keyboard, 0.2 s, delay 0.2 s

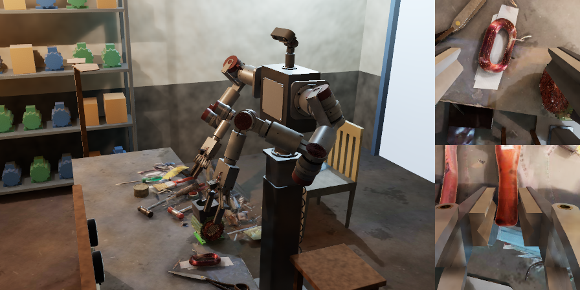R -118 859 1925, -53 77 -34, -54 -1 84, 20. L -22 727 1274, -31 94 -12, -43 -2 90, 71. Camera 899, 0 34 94, 100 0 0

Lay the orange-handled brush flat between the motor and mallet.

R> d2 r10 w1 x20 L> a2 r8 w7 i2 q5 l4
